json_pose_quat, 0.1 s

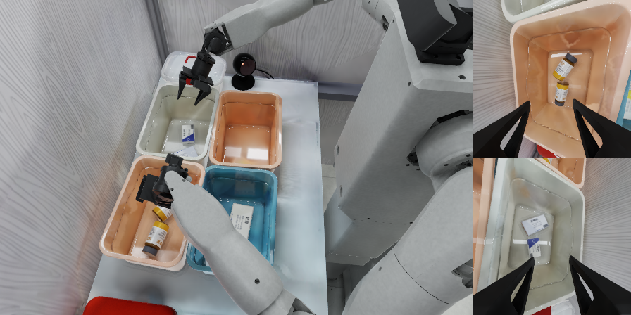R 594 -293 219, 40 47 -79, 87 7 49, 59. L 605 72 213, 36 -24 -90, -92 4 -38, 71. Camera 351 451 1030, 6 -54 -84, -99 -11 0
{"right": {"position": [0.594, -0.293, 0.219], "rotation": [0.008, 0.598, 0.732, 0.326], "gripper": 0.059}, "left": {"position": [0.605, 0.072, 0.213], "rotation": [0.054, -0.659, 0.719, -0.217], "gripper": 0.071}}

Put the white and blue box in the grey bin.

{"right": {"position": [0.585, -0.293, 0.217], "rotation": [0.003, 0.599, 0.732, 0.325], "gripper": 0.061}, "left": {"rotation": [0.054, -0.659, 0.718, -0.216], "gripper": 0.072}}
